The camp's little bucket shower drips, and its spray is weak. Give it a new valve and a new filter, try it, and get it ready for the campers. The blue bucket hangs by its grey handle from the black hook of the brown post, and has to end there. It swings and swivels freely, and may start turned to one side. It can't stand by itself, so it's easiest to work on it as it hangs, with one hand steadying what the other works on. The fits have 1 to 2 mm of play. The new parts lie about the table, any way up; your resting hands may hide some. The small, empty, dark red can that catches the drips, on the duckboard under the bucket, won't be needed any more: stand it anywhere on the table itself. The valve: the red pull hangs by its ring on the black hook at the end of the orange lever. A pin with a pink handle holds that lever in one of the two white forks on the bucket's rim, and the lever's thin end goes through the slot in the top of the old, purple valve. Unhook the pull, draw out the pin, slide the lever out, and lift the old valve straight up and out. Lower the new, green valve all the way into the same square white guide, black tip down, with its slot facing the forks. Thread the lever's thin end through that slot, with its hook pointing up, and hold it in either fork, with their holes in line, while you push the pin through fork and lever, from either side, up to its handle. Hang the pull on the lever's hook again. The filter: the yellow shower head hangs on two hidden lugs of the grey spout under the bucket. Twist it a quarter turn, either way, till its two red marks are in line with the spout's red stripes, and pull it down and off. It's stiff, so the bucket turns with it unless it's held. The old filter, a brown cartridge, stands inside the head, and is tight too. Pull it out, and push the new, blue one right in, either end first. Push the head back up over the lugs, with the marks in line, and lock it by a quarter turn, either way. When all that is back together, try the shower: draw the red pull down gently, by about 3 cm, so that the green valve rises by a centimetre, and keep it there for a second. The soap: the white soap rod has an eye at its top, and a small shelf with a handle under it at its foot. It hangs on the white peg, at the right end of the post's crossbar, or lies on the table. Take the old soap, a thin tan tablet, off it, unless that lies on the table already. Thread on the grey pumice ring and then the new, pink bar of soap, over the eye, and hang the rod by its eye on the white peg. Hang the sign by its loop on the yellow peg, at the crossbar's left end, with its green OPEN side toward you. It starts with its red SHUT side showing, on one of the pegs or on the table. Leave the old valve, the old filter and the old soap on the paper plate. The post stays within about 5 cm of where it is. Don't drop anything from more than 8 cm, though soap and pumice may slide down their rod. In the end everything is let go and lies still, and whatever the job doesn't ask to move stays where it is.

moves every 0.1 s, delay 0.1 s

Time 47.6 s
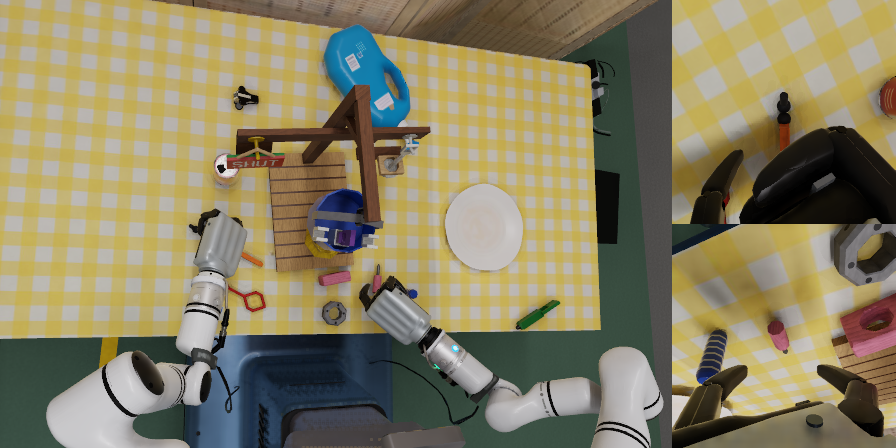C575 R587739235509591541408492538060e665660198 L502746261488599511548496588070e475648210

R508473515494503508500 L507492503497499493500
R508472516495502507500 L508493503497499493500
R507469515493502509500 L509494502496499492500
R507470516494503508500 L508494503496499493500
R508472516494503508500 L508494503497499493500
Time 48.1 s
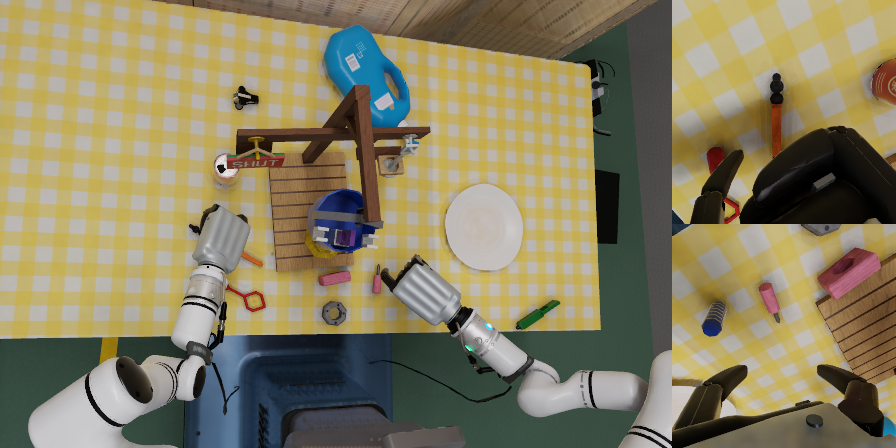C575 R591725242495596527413483546060e669642199 L505743261502600503545497589070e472642210

R508470516493503509500 L509493503496499491500
R508472516495502507500 L507494503497499492500
R508472516495502507500 L504494503497499494500
R509470517493503508500 L507495502496498492500
R509471517495503507500 L506495503497499493500
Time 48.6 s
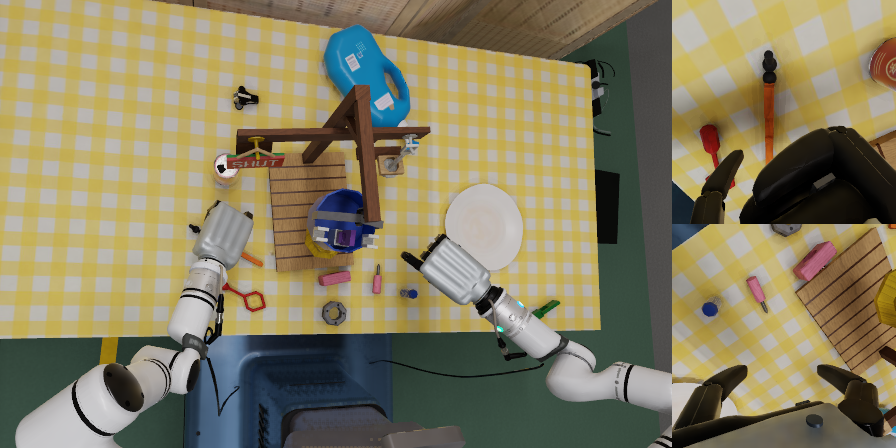C575 R594710249479597512420476555060e670627197 L510741261517598496542496591070e471639209

R509472517495503507500 L506495503497499493500
R509470517494503509500 L507494502496498492500
R509472517496502507500 L506494502497499493500
R508472516495502507500 L505495502497499493500
R508469516493503509500 L506495503496499492500
